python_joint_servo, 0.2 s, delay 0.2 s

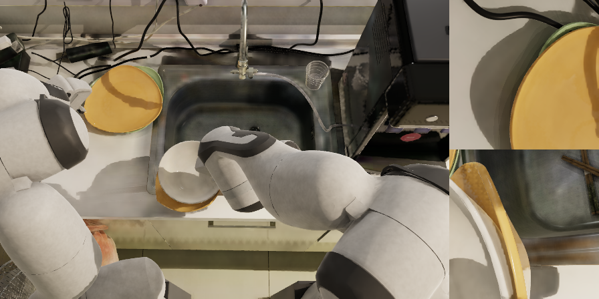R joints 33 0 12 -155 99 161 6, 305 31 342, 10 54 -84, -15 -82 -55, 10. L joints 19 25 5 -126 -53 147 74, 513 455 293, 28 -32 -91, 60 -68 42, 21. Camera -27 3 1343, 38 2 -92, 2 -100 -1
right.servo_j([0.575, -0.005, 0.211, -2.705, 1.728, 2.818, 0.098])
right.gripper.move(0.010)
left.servo_j([0.331, 0.428, 0.094, -2.207, -0.929, 2.563, 1.293])
left.gripper.move(0.021)

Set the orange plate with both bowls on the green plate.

right.servo_j([0.587, 0.226, 0.216, -2.409, 1.948, 2.897, -0.013])
right.gripper.move(0.000)
left.servo_j([0.296, 0.070, 0.121, -2.361, -0.795, 2.428, 1.096])
left.gripper.move(0.022)
